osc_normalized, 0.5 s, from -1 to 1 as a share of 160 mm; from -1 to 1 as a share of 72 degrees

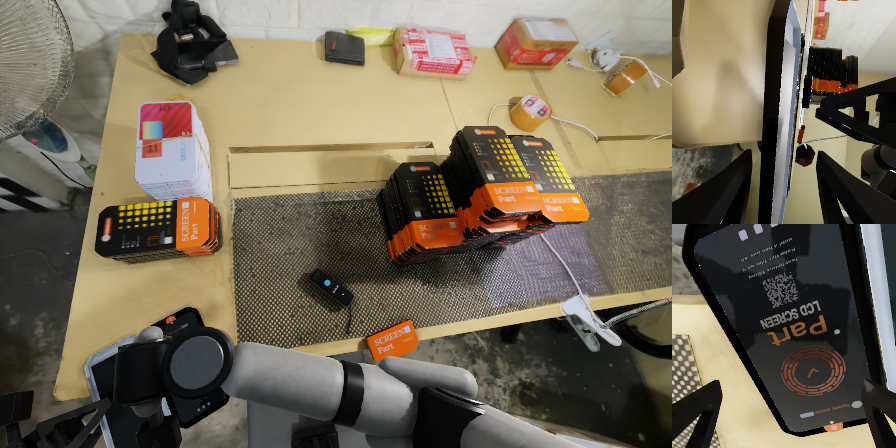R 243 224 42, 1 -1 -100, -6 100 -1, 86. L 183 352 8, 57 -80 -17, 11 -13 99, 41. Camera 264 40 583, 34 -17 -93, -12 -98 14

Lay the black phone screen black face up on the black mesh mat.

[-0.058, 0.021, -0.002, -0.004, -0.002, 0.138, -0.94, -0.005, -0.012, 0.000, -0.004, -0.002, 0.003, 0.07]
